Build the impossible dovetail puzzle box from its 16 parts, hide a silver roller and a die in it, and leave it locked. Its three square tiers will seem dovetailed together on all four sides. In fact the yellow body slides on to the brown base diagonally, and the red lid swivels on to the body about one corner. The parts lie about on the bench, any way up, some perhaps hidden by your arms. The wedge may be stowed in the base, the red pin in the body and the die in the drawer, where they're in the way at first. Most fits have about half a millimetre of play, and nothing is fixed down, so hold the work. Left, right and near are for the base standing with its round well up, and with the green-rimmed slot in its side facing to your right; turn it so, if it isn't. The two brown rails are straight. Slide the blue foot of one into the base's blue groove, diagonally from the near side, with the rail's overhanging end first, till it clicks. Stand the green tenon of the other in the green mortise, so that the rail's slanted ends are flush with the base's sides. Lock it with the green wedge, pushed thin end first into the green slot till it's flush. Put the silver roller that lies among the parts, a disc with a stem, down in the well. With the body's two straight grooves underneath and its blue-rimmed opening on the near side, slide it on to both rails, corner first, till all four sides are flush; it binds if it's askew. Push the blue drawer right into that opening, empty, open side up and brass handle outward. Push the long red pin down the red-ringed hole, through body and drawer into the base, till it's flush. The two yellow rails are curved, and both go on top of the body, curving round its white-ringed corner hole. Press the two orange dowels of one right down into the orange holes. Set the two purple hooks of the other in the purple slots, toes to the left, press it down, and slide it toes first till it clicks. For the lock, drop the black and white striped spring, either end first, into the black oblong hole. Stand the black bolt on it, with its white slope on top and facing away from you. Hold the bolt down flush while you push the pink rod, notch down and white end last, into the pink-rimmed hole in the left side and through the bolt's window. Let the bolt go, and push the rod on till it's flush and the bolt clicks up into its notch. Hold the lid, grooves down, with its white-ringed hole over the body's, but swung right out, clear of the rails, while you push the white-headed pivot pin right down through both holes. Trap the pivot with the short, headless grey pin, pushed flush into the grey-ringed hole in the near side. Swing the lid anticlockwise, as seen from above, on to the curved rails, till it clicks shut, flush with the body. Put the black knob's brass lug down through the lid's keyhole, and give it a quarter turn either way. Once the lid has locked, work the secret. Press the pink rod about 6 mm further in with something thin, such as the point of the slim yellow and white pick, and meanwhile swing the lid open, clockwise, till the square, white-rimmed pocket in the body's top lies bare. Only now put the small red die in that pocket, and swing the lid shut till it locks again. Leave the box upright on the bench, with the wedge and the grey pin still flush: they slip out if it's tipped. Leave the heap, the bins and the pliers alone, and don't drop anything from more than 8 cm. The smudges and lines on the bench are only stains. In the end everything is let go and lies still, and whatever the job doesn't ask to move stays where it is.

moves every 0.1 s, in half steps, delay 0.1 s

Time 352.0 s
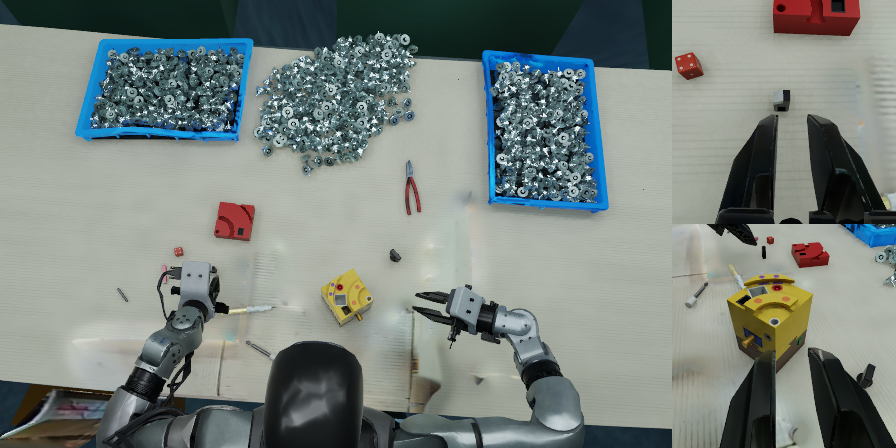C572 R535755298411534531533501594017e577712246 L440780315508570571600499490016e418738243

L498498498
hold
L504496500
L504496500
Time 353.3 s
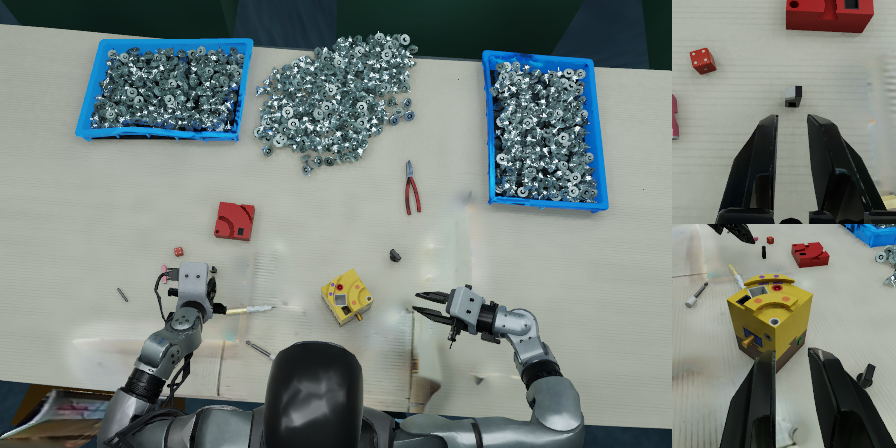C572 R535755298411534531533501594017e577712246 L439780315505570571600501492016e418739243

hold
L500500500500500500517
L500500500500500500517
L500500500500500500510
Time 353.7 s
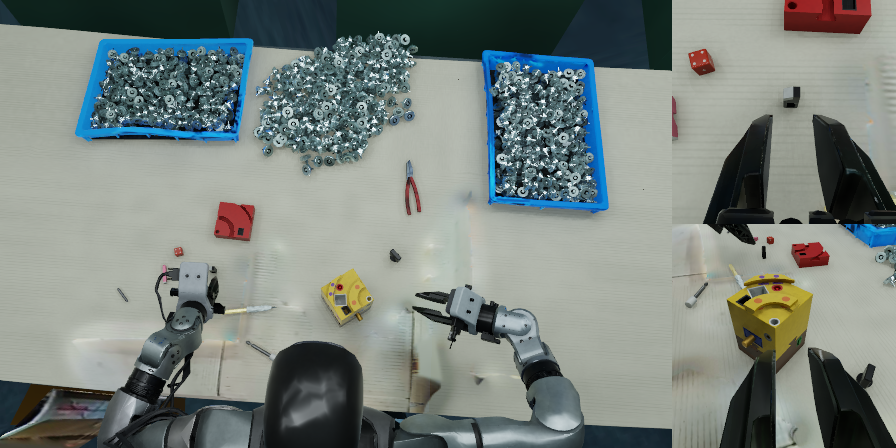C572 R535755298411534531533501594017e577712246 L439780315505570571600501492028e418739243

hold
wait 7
L501512508
L499520516498500500500
L498528518
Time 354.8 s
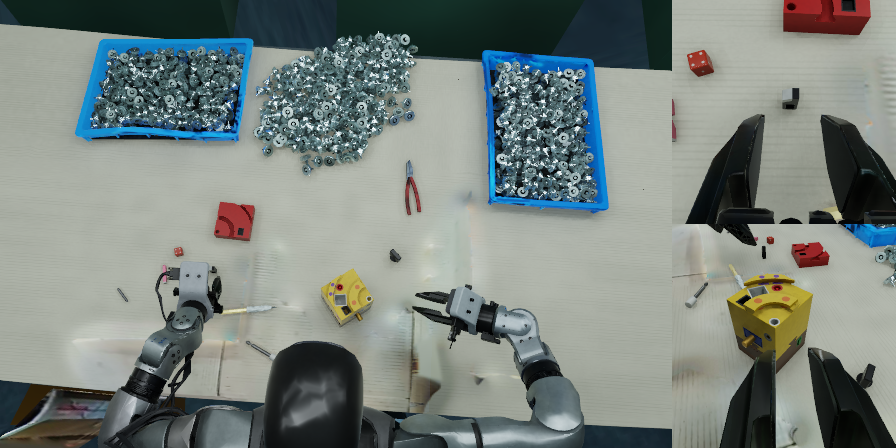C572 R535755298411534531533501594017e577712246 L439780316506570571600500492033e419739243

L495526514
L497524510
L497518512
L499512508
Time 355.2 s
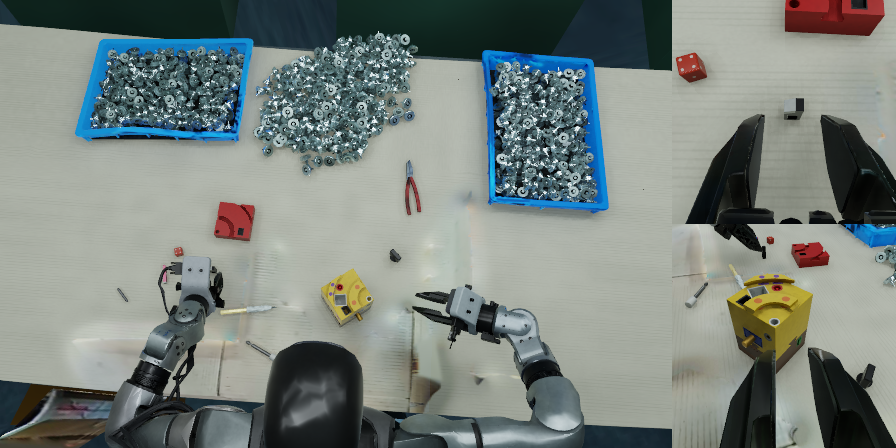C572 R535755298411534531533501594017e577712246 L439784319505571571600500492033e420742246

L499512508
L499510510
L499510512
L499510508
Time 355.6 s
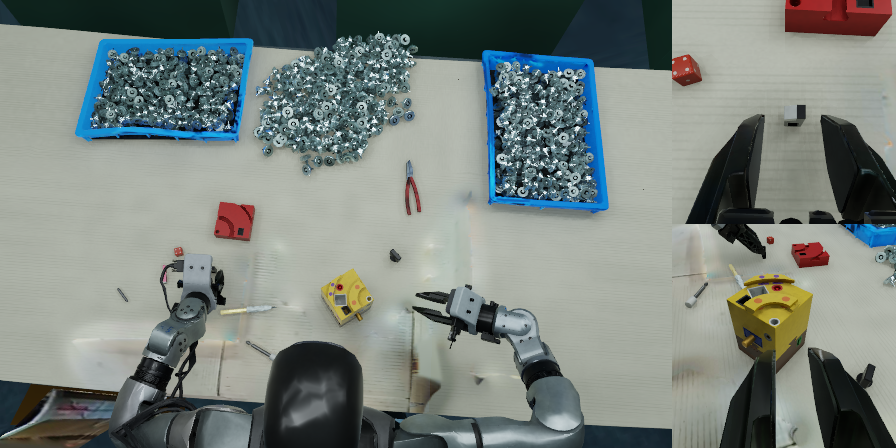C572 R535755298411534531533501594017e577712246 L439786320505571571600500492033e421743247

L498506504
L500504504
hold
hold
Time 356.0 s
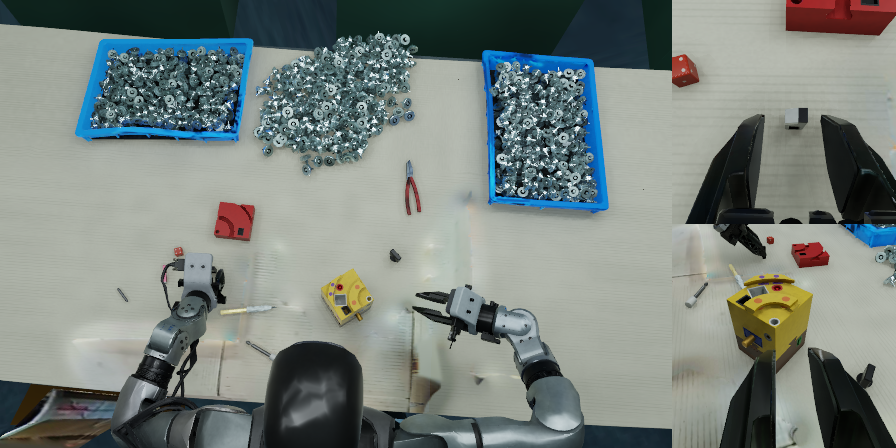C572 R535755298411534531533501594017e577712246 L439787321505571570600500492033e421743248

hold
hold
L500500502500502500466
L500500500500502500466
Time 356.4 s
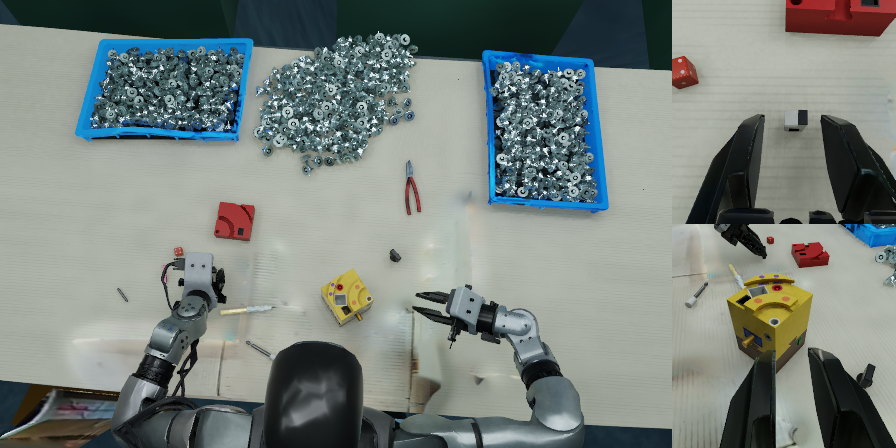C572 R535755298411534531533501594017e577712246 L439787321505571570600501492026e421743248

L498500500500500500480
L498498500500500500489
L498498500500500500489
L498498500500500500489
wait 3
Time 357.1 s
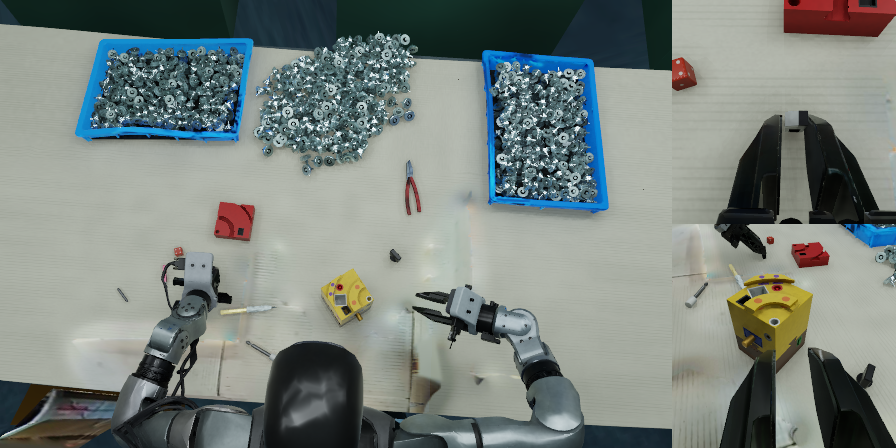C572 R535755298411534531533501594017e577712246 L439787321506571570600500491012e421743248

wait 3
L502478498
L504454498
L527436490502508500490
L549434482502518496490
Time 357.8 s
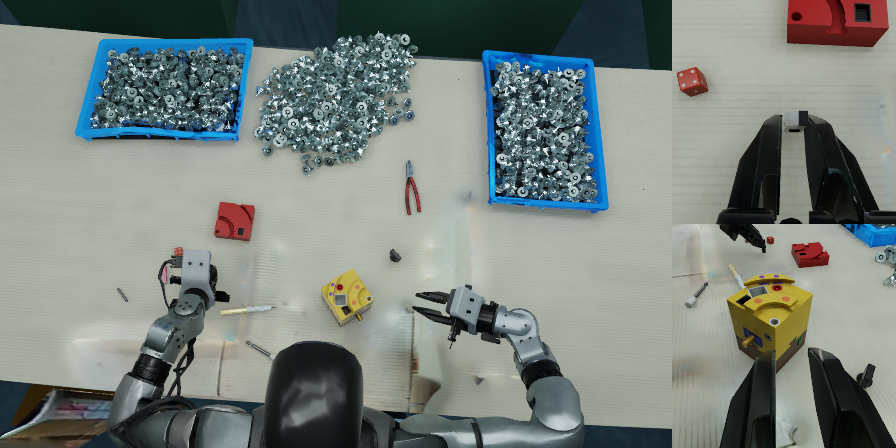C572 R535755298411534531533501594017e577712246 L439782321506571570600501491012e420741248

L566444476504526496490
L572452474504528496490
L572462474504526496490
L572466472504526496490
